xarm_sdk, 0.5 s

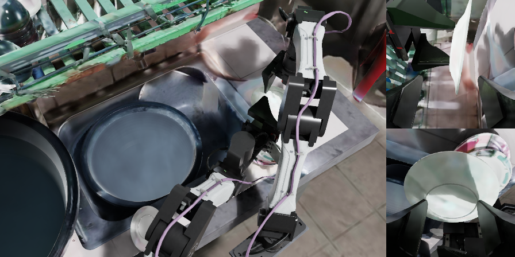R 275 -485 136, 1 0 -100, -97 -26 -2, 69. L 264 -417 130, 27 -96 1, 0 -1 -100, 80. Camera -121 109 1017, 43 -32 -85, -59 -80 0
right.set_servo_cartesian([275.1, -485.4, 135.9, -179.1, -0.1, -74.9])
right.set_gripper_position(674)
left.set_servo_cartesian([263.9, -417.0, 129.8, -89.3, -0.1, -164.5])
left.set_gripper_position(779)

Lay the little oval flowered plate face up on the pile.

right.set_servo_cartesian([275.0, -485.4, 137.8, -178.9, -0.4, -75.0])
right.set_gripper_position(563)
left.set_servo_cartesian([263.9, -417.0, 124.8, -90.3, -0.1, -164.5])
left.set_gripper_position(784)
